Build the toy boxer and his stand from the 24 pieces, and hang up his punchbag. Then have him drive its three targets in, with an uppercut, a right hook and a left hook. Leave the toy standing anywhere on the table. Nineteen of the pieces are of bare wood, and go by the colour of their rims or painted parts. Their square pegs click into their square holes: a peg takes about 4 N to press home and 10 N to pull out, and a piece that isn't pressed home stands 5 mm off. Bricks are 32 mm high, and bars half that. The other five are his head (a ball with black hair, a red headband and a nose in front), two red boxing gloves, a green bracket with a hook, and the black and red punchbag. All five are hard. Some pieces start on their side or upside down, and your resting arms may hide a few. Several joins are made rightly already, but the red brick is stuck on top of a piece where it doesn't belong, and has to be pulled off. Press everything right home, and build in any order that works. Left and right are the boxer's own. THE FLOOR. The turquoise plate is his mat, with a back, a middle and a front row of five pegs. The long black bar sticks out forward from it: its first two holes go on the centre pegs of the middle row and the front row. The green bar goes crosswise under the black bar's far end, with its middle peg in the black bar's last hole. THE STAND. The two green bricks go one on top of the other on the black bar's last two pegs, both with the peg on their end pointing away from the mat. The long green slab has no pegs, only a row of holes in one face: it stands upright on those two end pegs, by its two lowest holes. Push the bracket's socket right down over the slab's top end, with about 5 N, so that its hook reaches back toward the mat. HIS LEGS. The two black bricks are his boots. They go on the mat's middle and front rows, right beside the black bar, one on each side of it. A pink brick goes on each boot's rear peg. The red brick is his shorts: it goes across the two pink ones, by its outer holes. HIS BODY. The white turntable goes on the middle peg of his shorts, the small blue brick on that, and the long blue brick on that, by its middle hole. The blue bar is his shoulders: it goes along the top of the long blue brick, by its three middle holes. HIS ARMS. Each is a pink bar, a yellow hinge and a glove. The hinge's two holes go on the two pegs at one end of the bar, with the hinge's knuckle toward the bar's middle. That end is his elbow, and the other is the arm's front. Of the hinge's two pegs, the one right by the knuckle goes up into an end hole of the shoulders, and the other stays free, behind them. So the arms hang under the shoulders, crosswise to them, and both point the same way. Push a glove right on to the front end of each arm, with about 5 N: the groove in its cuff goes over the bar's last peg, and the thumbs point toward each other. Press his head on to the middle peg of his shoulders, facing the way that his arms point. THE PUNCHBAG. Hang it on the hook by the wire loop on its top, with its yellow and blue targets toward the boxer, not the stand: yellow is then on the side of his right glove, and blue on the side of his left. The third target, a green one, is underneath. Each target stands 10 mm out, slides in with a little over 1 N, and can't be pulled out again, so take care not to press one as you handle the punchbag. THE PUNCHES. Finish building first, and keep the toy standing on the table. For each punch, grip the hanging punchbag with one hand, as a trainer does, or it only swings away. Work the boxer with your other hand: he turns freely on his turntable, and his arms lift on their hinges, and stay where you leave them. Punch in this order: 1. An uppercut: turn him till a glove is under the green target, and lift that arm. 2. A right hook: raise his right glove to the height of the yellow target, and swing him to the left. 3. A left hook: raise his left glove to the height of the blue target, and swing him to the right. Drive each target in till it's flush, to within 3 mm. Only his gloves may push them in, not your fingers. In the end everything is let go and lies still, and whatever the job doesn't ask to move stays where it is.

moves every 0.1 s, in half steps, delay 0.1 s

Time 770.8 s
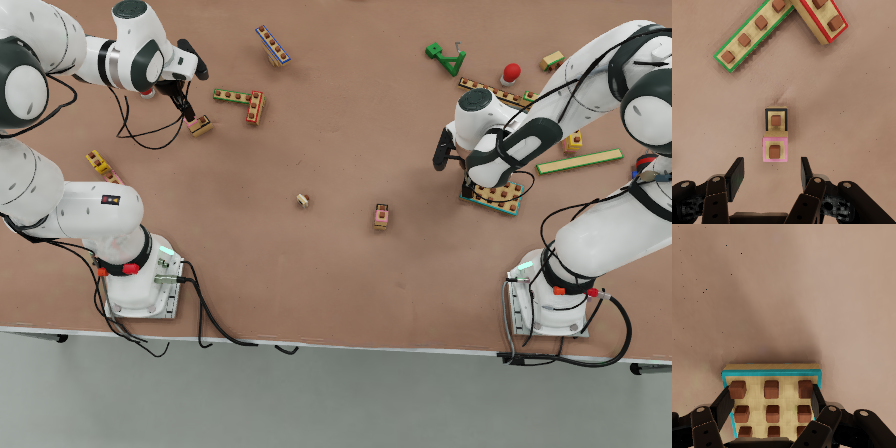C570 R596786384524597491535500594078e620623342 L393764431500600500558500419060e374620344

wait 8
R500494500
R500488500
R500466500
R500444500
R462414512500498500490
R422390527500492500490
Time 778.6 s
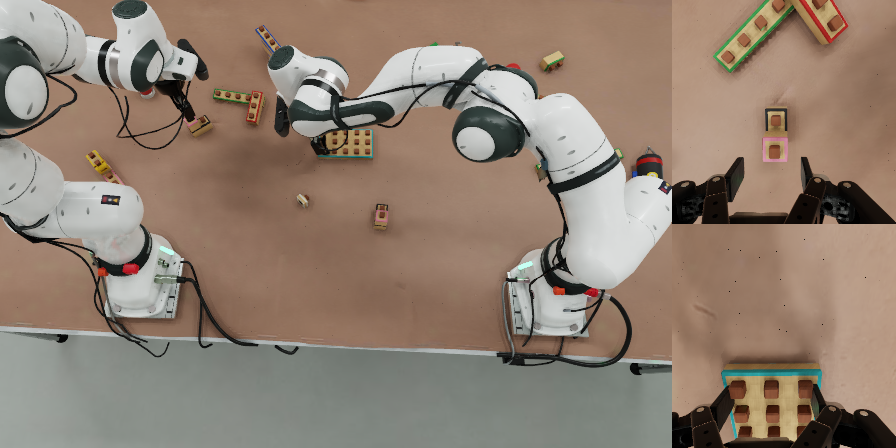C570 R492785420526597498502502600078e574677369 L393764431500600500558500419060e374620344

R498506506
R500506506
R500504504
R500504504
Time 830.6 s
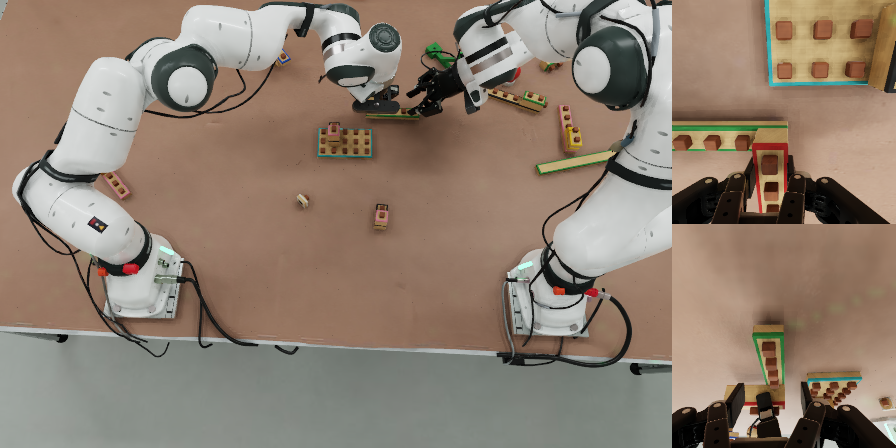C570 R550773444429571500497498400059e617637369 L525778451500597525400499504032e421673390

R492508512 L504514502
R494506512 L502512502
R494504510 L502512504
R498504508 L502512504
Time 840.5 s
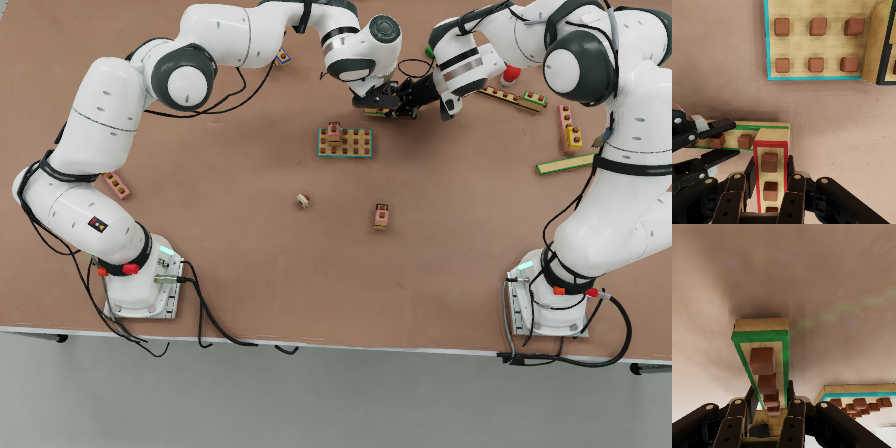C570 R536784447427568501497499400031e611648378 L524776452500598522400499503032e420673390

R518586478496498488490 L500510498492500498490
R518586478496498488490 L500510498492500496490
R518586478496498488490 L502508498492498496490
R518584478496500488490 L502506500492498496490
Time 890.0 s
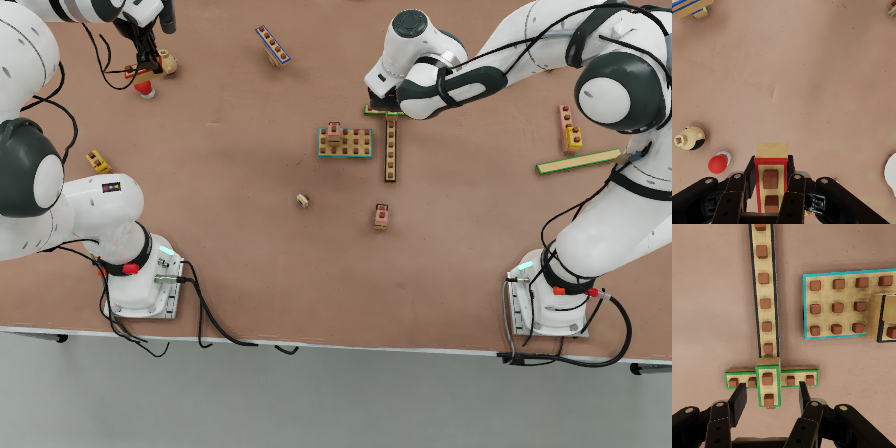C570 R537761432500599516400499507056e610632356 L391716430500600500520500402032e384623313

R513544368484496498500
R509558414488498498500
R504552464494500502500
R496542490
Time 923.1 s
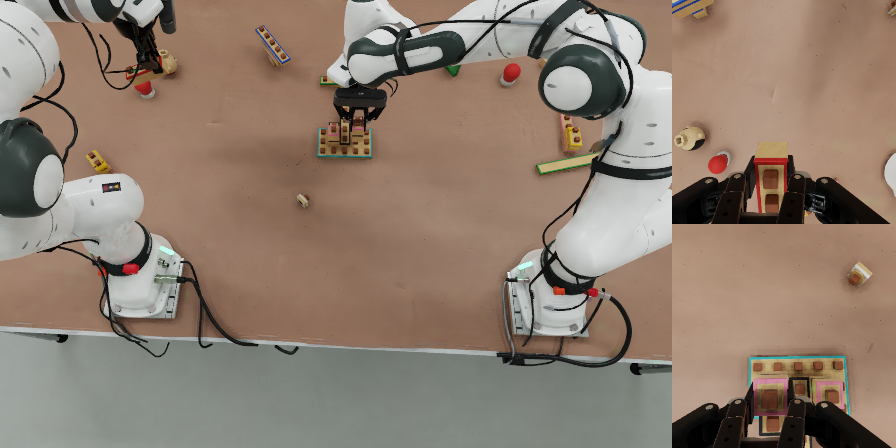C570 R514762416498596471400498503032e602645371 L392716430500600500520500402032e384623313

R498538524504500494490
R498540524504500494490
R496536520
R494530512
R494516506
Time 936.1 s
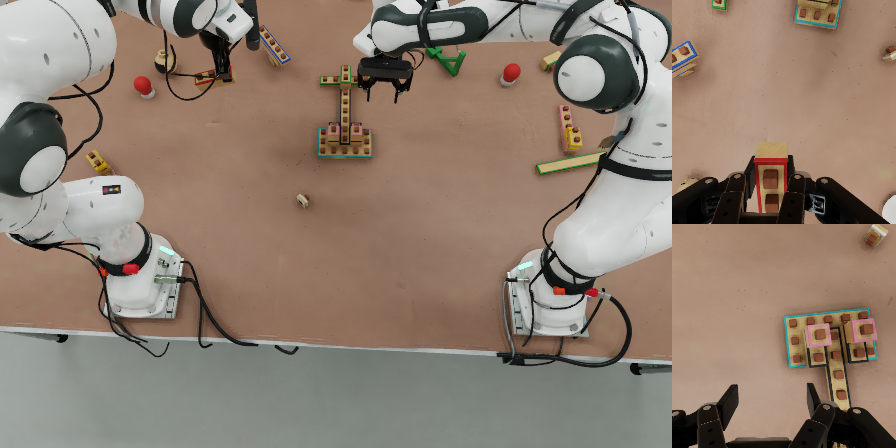C570 R533755435498597475401502512071e610642371 L434725430493600502514503401032e386621327

R663506562502528502500 L688558464496512504490
R657506562504530502500 L696556478496512502490
R657504564504532502500 L708558488492512500490
R655502564504532502500 L714564492488510498490
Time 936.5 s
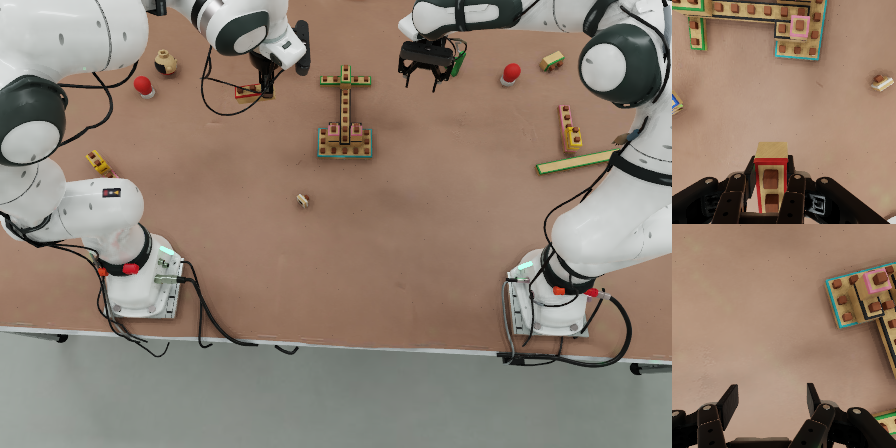C570 R560756445496597475404503527071e620638370 L458730423486599507506507400032e386622342

R655500566504534504500 L714572490484508498490
R653502568506536504500 L708584488482506500490
R653502570506536504500 L700592488484506502490
R653502572504536504500 L678594488488504504490
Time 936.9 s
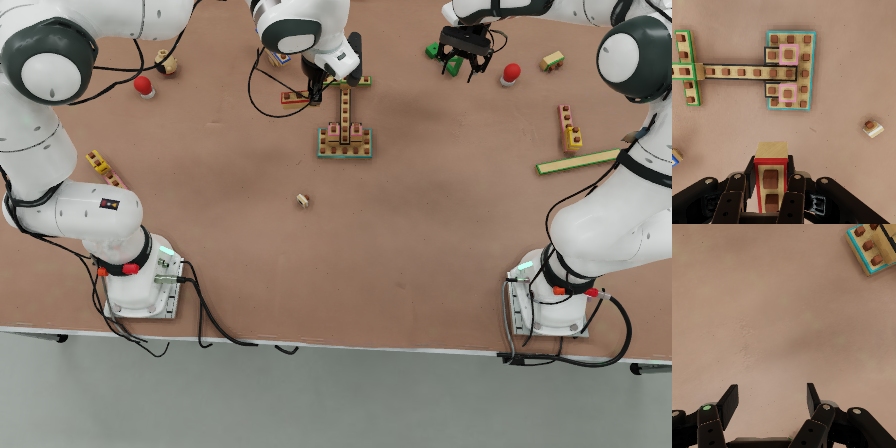C570 R586757455492597477411503545071e627637370 L486737422486599506500506400032e392632369

R651502572504536504500 L658594486490504504490
R651502578502536504500 L620592489492502504490
R649504584502536504500 L590590491494502502490
R647508591502534506500 L556578493
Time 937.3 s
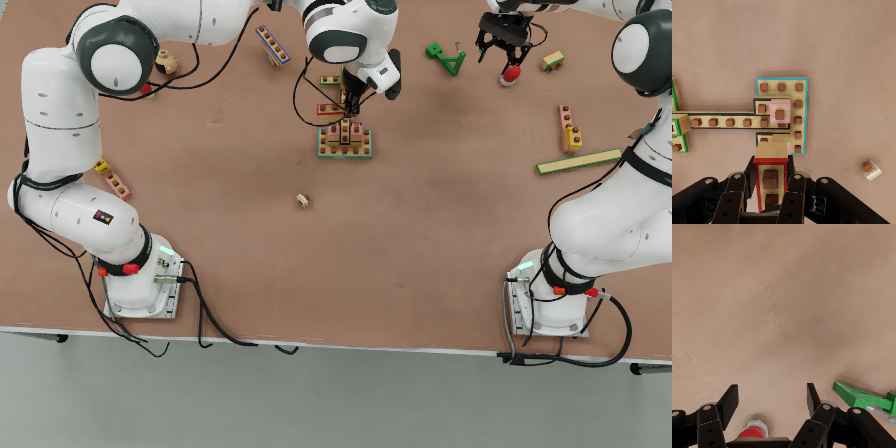C570 R612757464488597481421502562071e635637371 L507748421485599502498502400032e407648381

R647514595500532506500 L534566494
R647520597498532506500 L522548492
R649522598498530506500 L520538490
R651524600498528506500 L522528488
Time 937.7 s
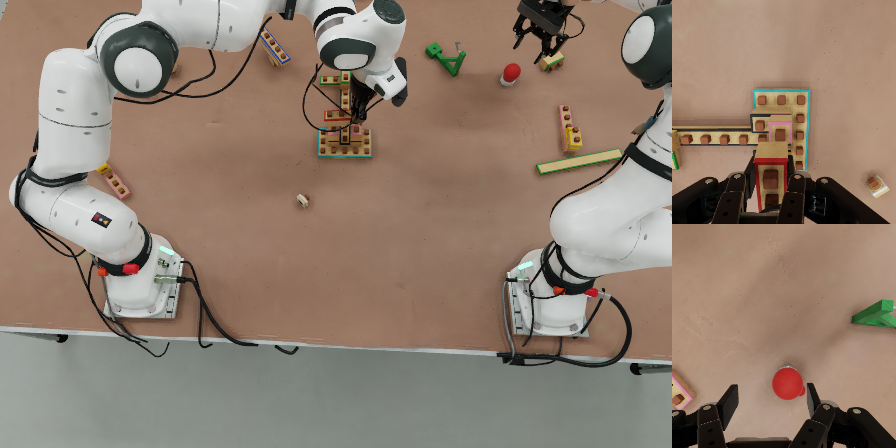C570 R637757474484598485434501575071e642641375 L510755422484599501498500400032e411654384

R651526602498526506500 L522526486
R641530597498522506500 L524526484
R629534593498518506500 L522526484
R609542585498514506500 L522526484
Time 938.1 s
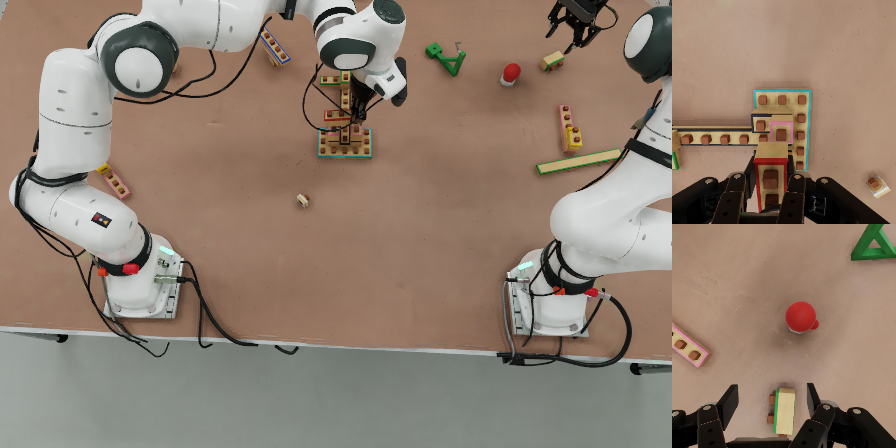C570 R661758484481597486446501584071e651651382 L510755422484599501498500400032e412654384

R597546581500510504500 L522526484
R571558567500506504500 L522524486
R551568557500504502500 L518520492
R522564542 L510510498
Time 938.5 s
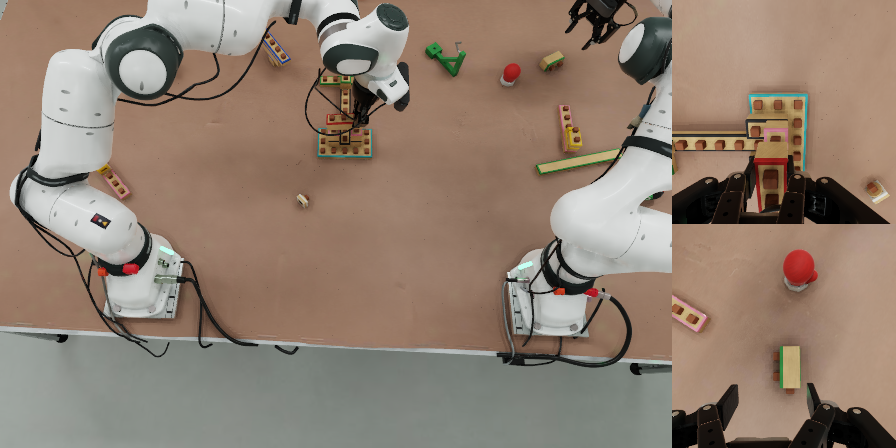C570 R676763491478597487452501588071e658664389 L512758420484599501498501400032e413655384

R504556530 L502502504
R492538522 L498496506
R490524518 L496494504
R490514520 L496496500
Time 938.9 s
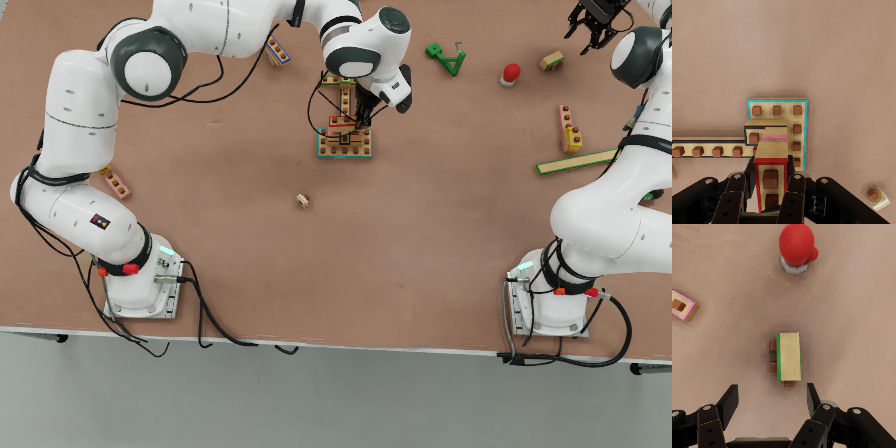C570 R679770493477596486453501588071e659672392 L513759420484599501498500400032e414656384

R492512520 L496498498
R494512520 L494498498
R494512518 L494498498
R494514518 L494498498
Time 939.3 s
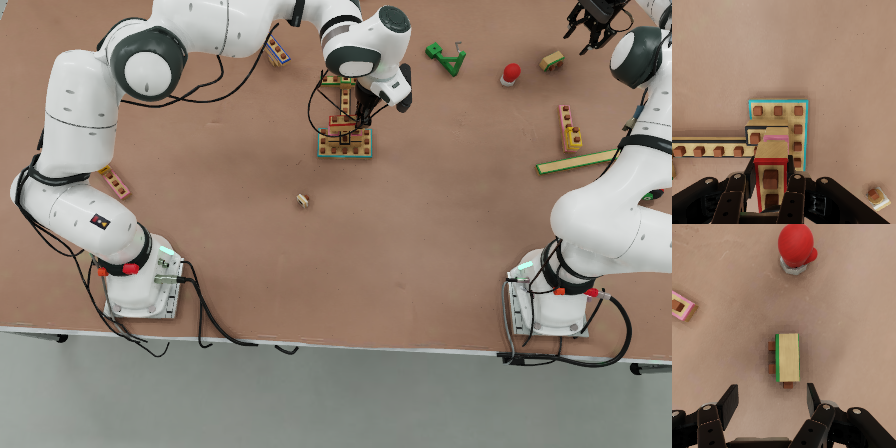C570 R678770493477596487453501588071e659673392 L513759420485599501498501400032e414656384

R496512516 L496498498
R498510512 L496498496
R502506508 L496498496
L496498496
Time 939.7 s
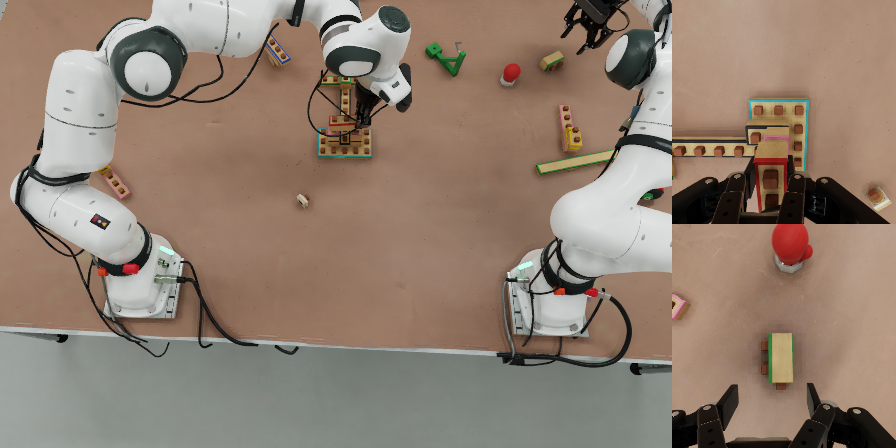C570 R677772495478597487452501588071e658675393 L513759420485599501498501400032e414656384

R504496498 L496498496
R502494496 L496498496
R500494494 L496498496
R498496494 L496498498
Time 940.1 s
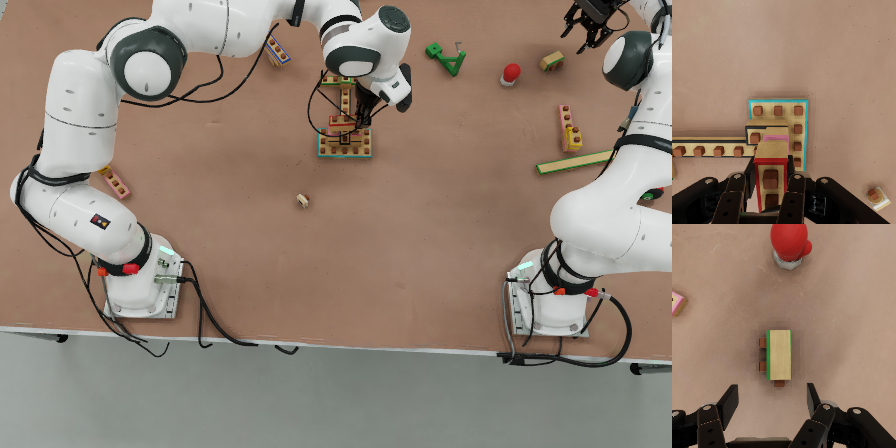C570 R678772496478597487452501588071e658676394 L513759420485599501498500400032e414656384

R498498496 L496498498
R498498496
R500498496
R500498496
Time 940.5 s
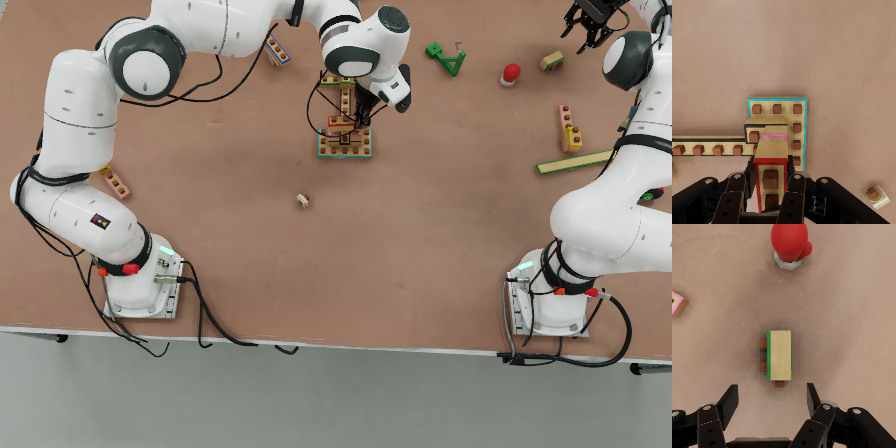C570 R678772496478597487452501588071e658676394 L512758420484599501498501400032e414656384

R500498496
R500498496
R498498496
R498498496
R496498496
R496498496
R498498498
R498498498
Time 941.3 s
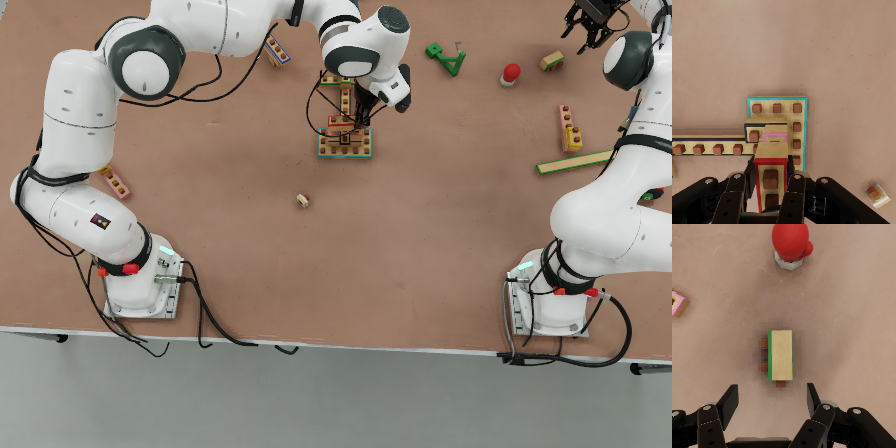C570 R678772496478597487452501588071e658676393 L512758420484599501497501400032e414656384

hold
hold
hold
hold
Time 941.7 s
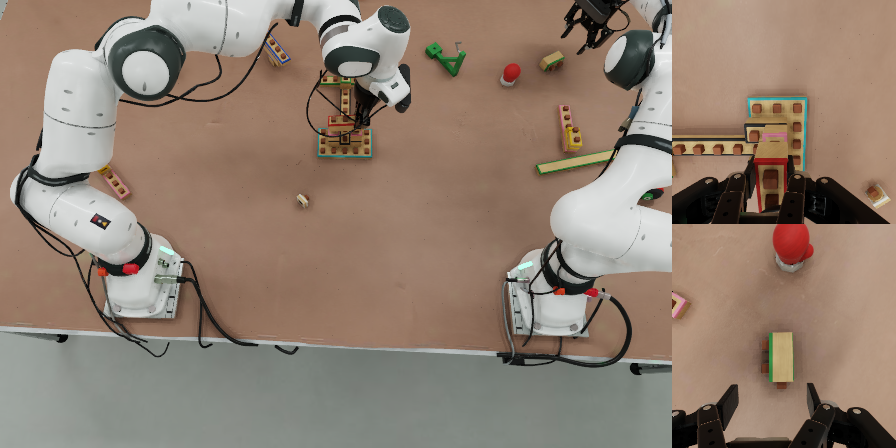C570 R677772495477597487452501588071e658675393 L512758420484599501497501400032e414656384

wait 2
L500502500500500504490
L498502500500500506490
L498504500498498512490
L496504500498498518490
L502504502498498518490
L510506504498498514490
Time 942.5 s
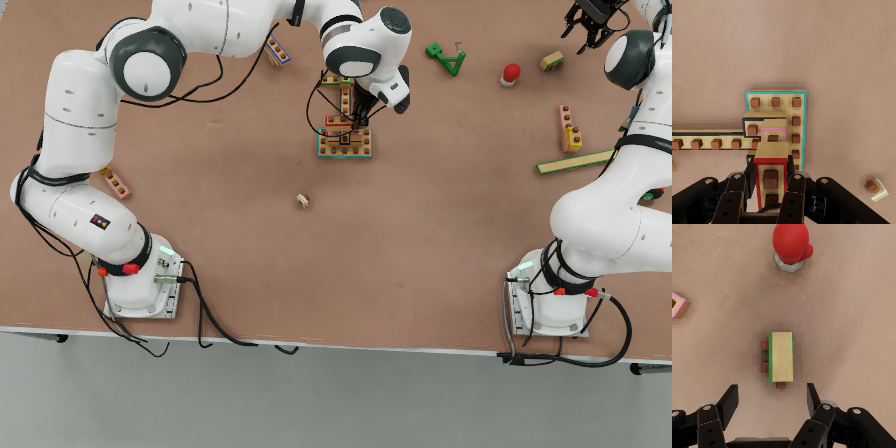C570 R678772495477597487452501588071e658675393 L510758419480598501498500400032e415656384

L514508504498498510490
L512508506498498506490
L510508508
L508506508
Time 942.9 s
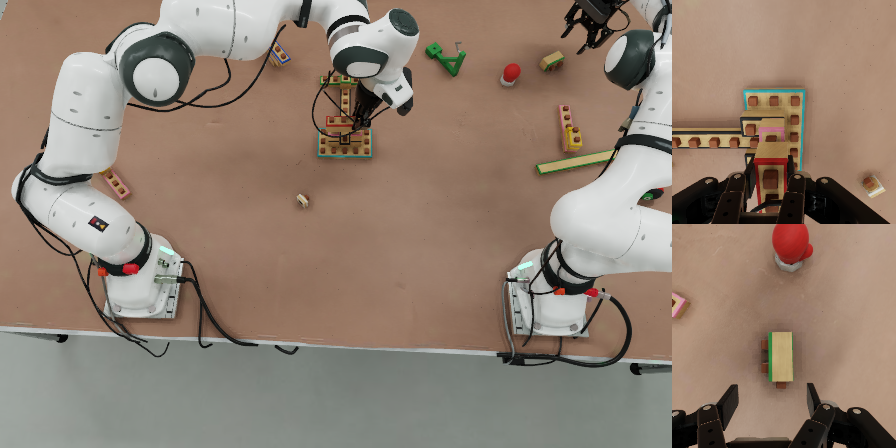C570 R678772495477597487452501588071e658675393 L511759419477597500498500400032e417658383

L508504506
L510502506
L508498504
L504498504
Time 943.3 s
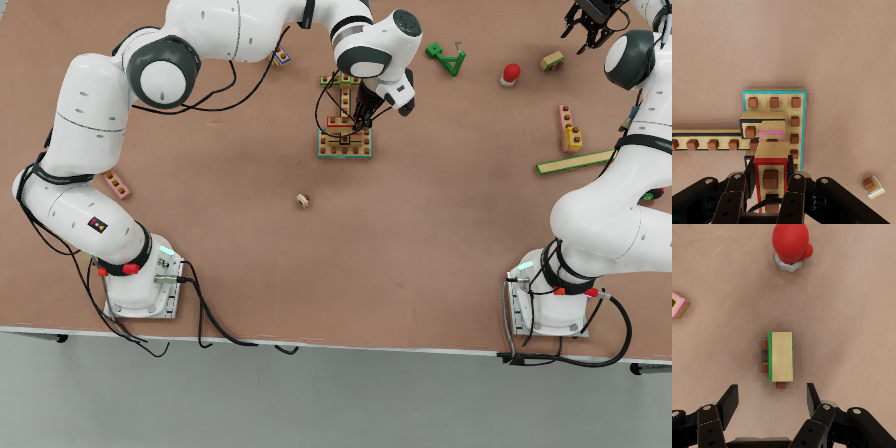C570 R678772495477597487452501588071e658675393 L511760419475597499499499400032e419661384

L500498504
L496500504
L496502502
L496502502
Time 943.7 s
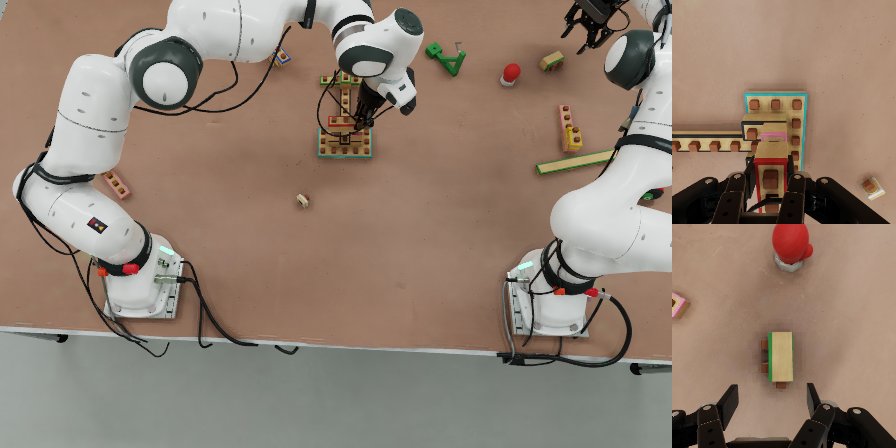C570 R678772495477597487452501588071e658675393 L512760420475597499499499400032e420662383

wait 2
L498504500
L498504500
L498504500
L498504500
L498504500
L498504500
L498504498
L498504498
L500504500
hold
L500502502
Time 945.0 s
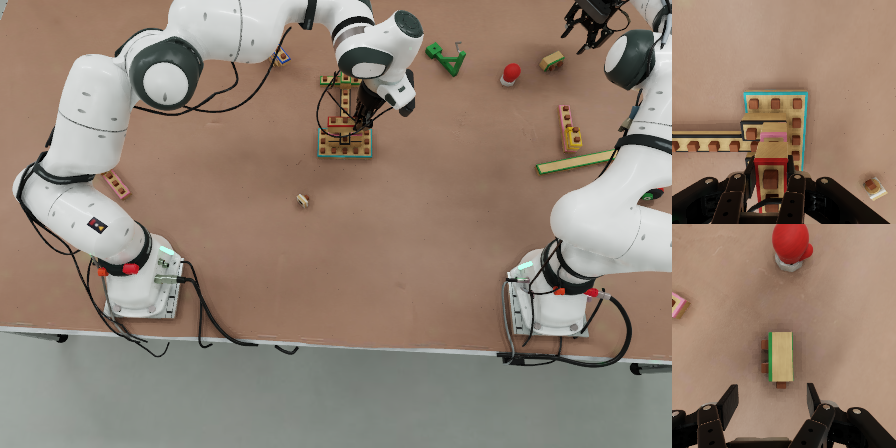C570 R678772495477597487452501588071e658675393 L512761420475597500498499400032e420662384

hold
L500502500
hold
L500502500
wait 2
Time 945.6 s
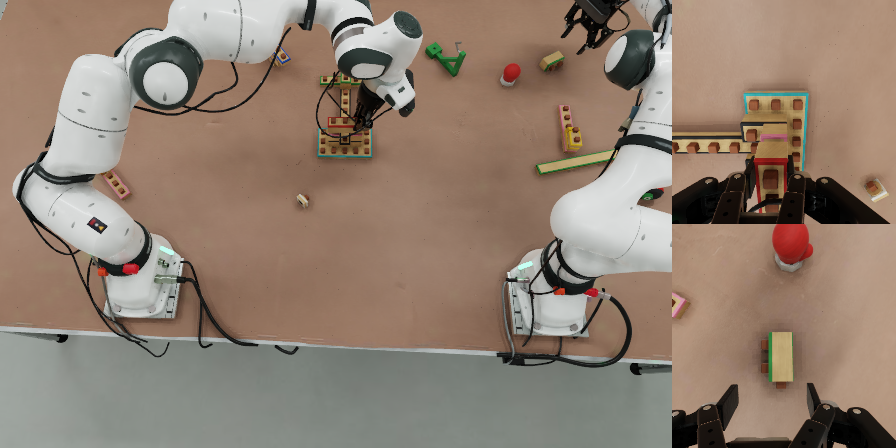C570 R678772495477597487452501588071e658675393 L512761420475597500498499400032e420662384

hold
L500502500
hold
L500504500
L500506500
L500508500
L500510500
L500508500
L500506500
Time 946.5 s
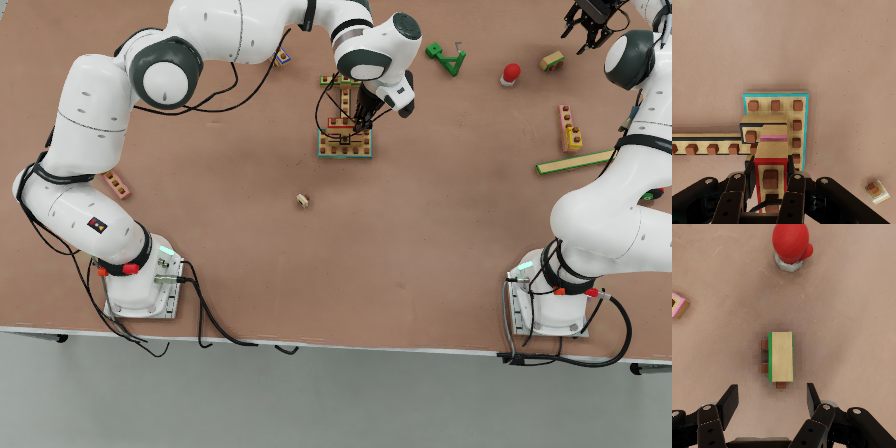C570 R678772495477597487452501588071e658675393 L512762420475597500498499400032e420662384

L500506500
L500506500
L500506500
L500506500
L500506500
L500504500
L500504500
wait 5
L498500500
L498500500500500500514
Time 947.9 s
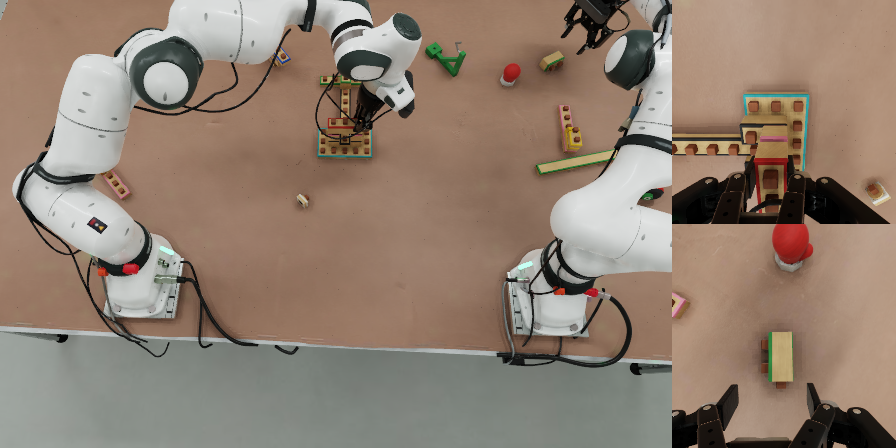C570 R678772495477597487452501588071e658675393 L512762420476597500499499400032e420662384

L498500500500500500513
L498500500500500500513
L500500500500500500506
L504494498
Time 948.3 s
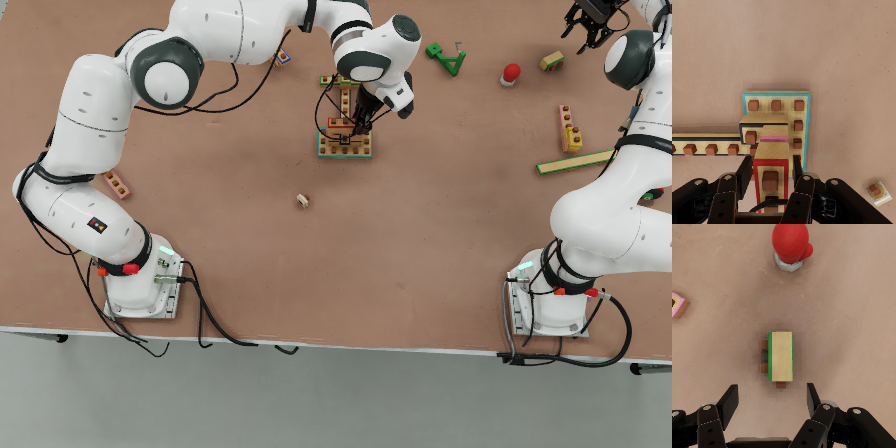C570 R678772495477597487452501588071e658675393 L511763420475597500499499400045e420662384

L506488498
L504486500
L504486500
L502486500
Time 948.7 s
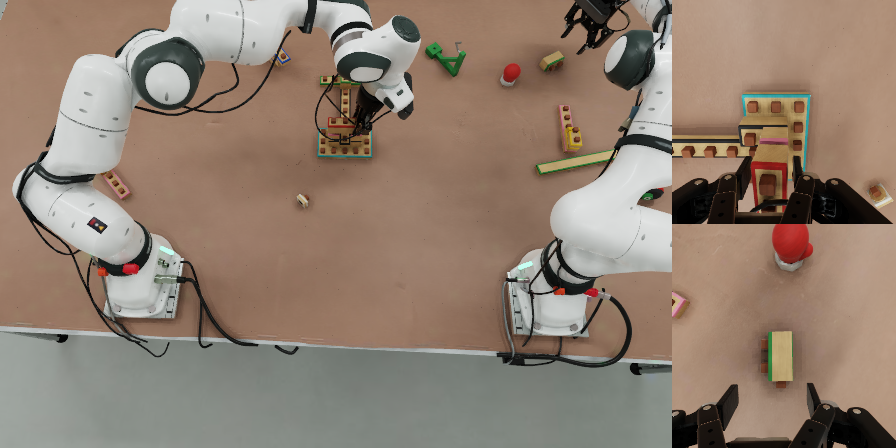C570 R678772495478597487452501588071e658675393 L511764420475597499499499400045e420663384

L500488500
L500492500
L488496498
L476500498
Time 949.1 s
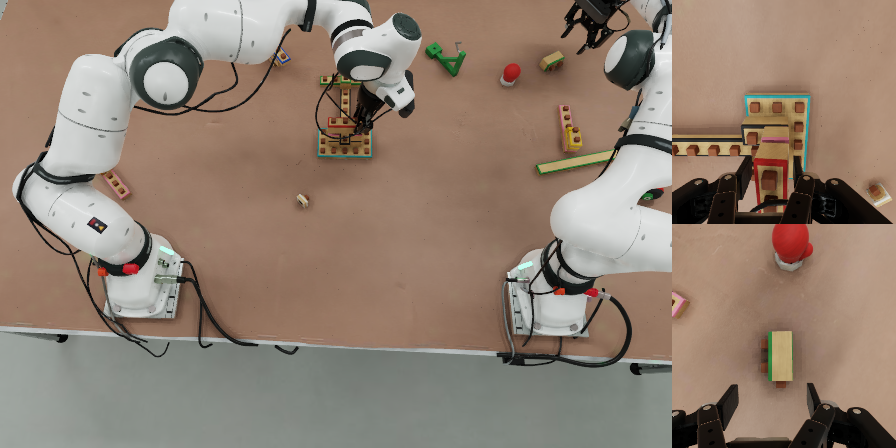C570 R678772496478597487452501588071e658675393 L512762420476597500499500400045e419662384

L466502498
L458502496
L456502496
L458502494
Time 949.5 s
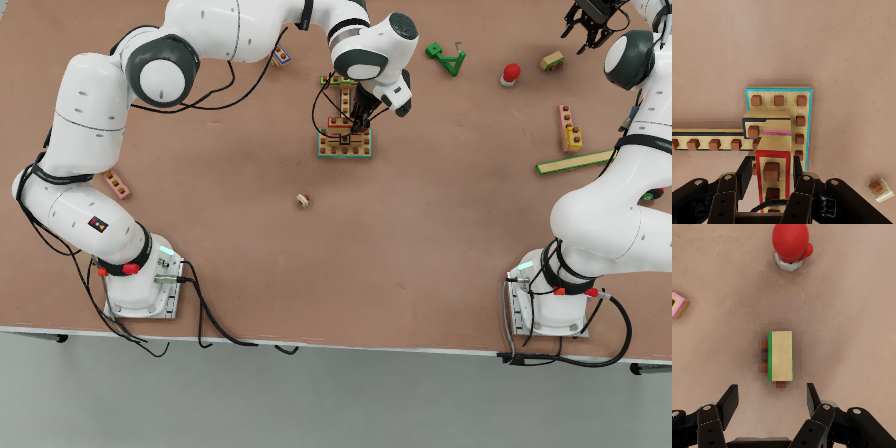C570 R678772496478597487452501588071e658675393 L509762421475597500499500400045e418660384

L462502492
L468502490
L476502488
L484502488
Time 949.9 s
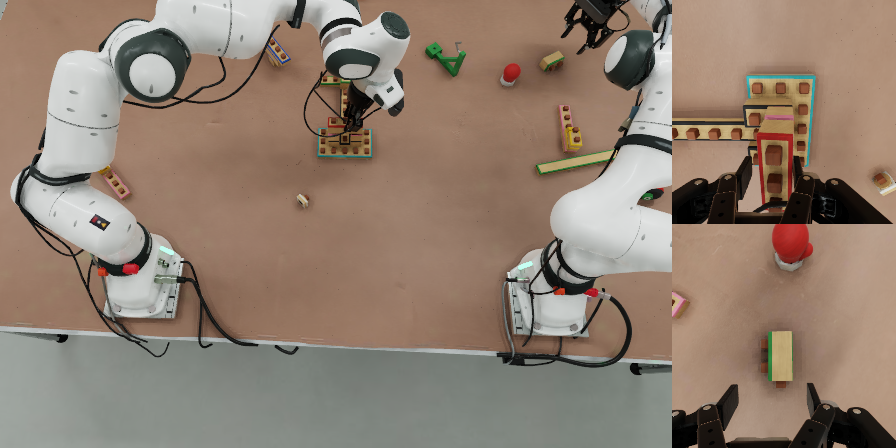C570 R678772496478597487452501588071e658675393 L505762422475597501498500400045e415658385

L488504488
L492504490
L492504490496498498460
L492504492496498498460
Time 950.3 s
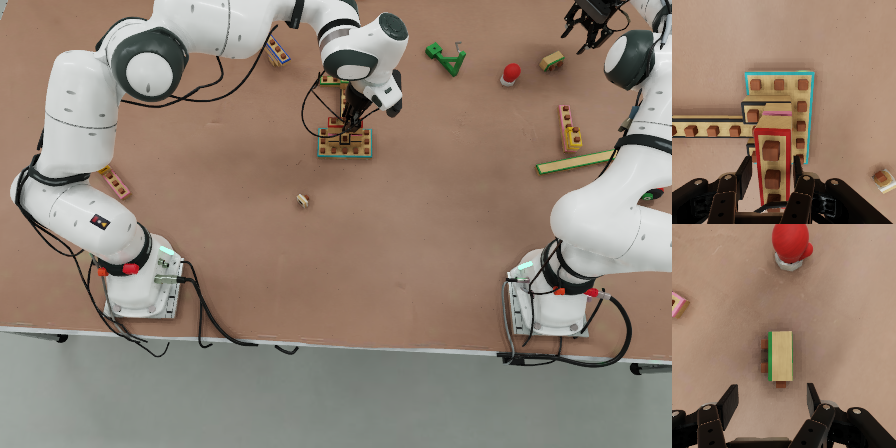C570 R678772496478597487452501588071e658675393 L504762421475597501498501400043e414656384

L492502492496498498460
L494502494498498500468
L494502494498498500468
L494502494496498502468
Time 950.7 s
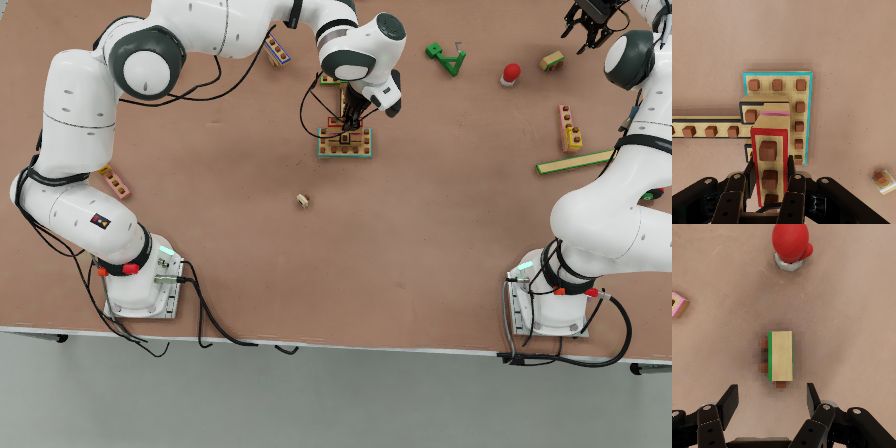C570 R678772496478597487452501588071e658675393 L504762421476597501498501400032e413656385

L494502494
L494502494
L496502494
L496504494
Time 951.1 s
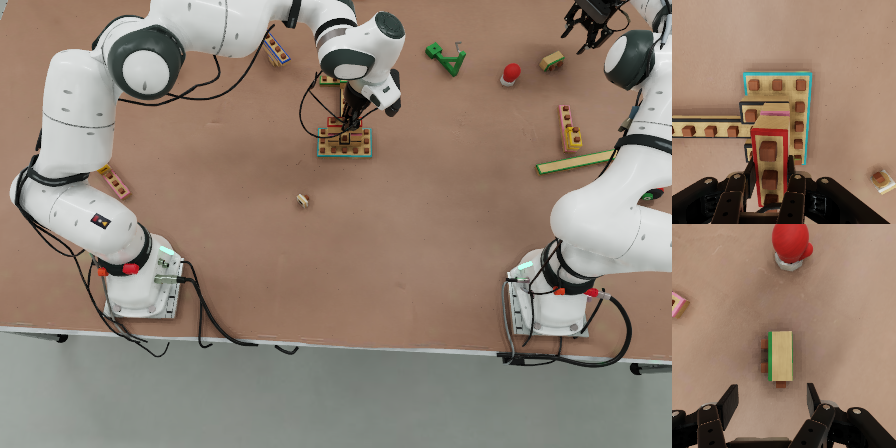C570 R678772496478597487452501588071e658675393 L504762421476597500499500400032e413656385

L496504494
L496504496
L496504496
L498502496
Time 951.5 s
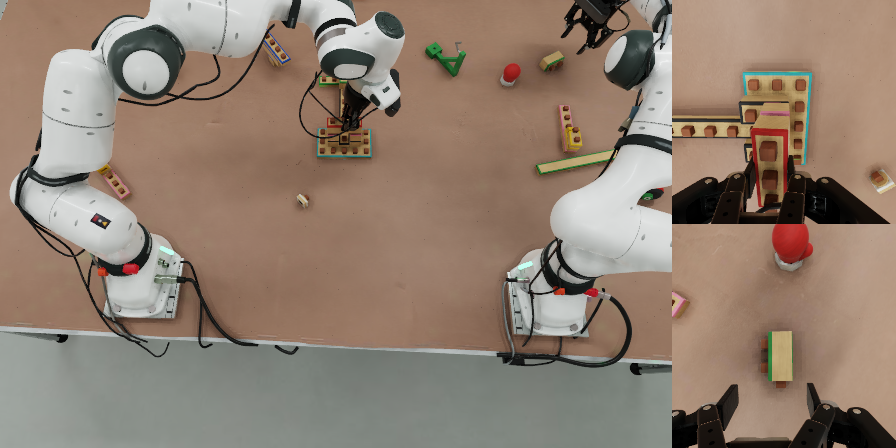C570 R678772496478597487452501588071e658675393 L504762420476597500500499400032e413656385

L498502498
L498502498
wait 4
L500514498
L498526498
L496538498
L496550498498500502490
L496558498
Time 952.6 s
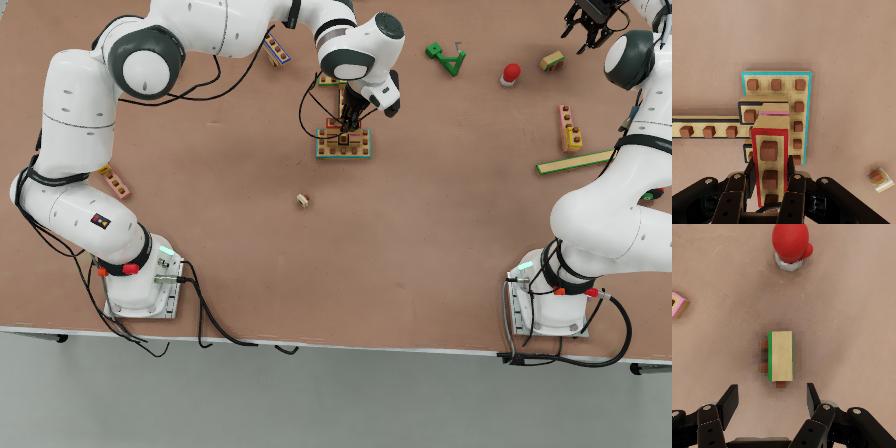C570 R678772495478597487452501588071e658675393 L503762420475597499500499400032e413656385

L494568498496500502490
L494566498
L494566498
L494566498
L494566498
L494566498
L494566498
L494566498
L494566498
L494566498
L494566498
L492568496
L492572496498500502490
L492576494500500500490
L490578494
L490582494502500500490
L490584492
L490584492
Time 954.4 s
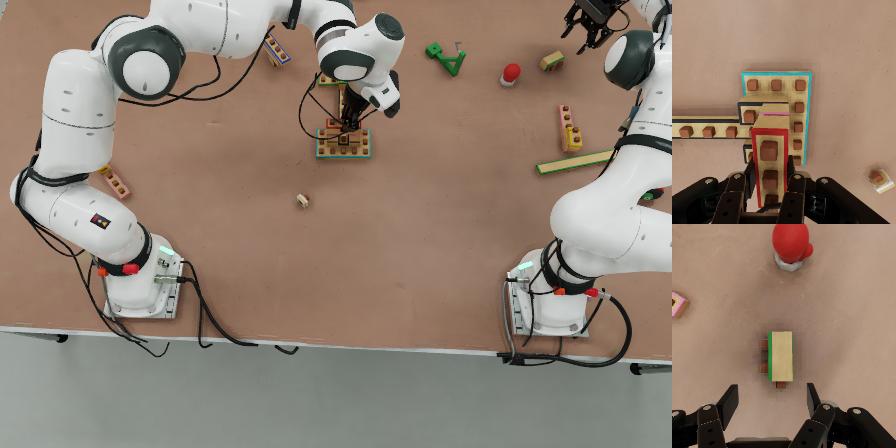C570 R678772495478597487452501588071e658675393 L503763420476597500500499400032e413655384

L490584492
L490584492
L490582492
L490582492
